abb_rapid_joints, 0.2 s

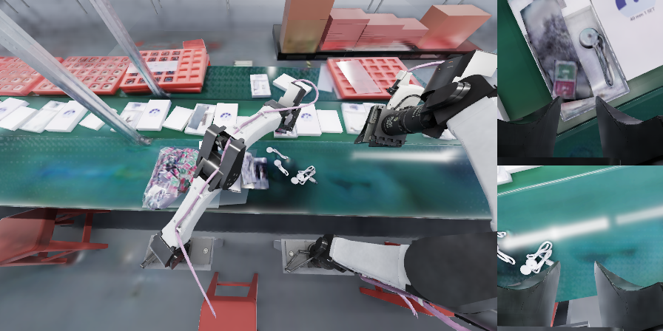R joints -25 88 81 -51 -7 -11, 333 -368 204, 53 -11 -84, -21 -98 0, 42. L joints -38 150 134 -28 -9 -10, 527 -156 64, 66 -31 -68, -42 -91 1, 43. Camera 53 -1 571, 45 1 -90, 3 -100 0
T_ROB_R: MoveAbsJ [-24.9,87.5,81.4,-51.5,-7.0,-10.5], vmax, fine, tool0;
T_ROB_R: g_MoveTo 42.4;
T_ROB_L: MoveAbsJ [-38.3,149.6,134.2,-27.7,-9.4,-9.7], vmax, fine, tool0;
T_ROB_L: g_MoveTo 43.4;

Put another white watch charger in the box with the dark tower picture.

T_ROB_R: g_MoveTo 42.2;
T_ROB_L: MoveAbsJ [-45.3,136.3,125.3,-42.3,-25.9,-33.9], vmax, fine, tool0;
T_ROB_L: g_MoveTo 44.5;
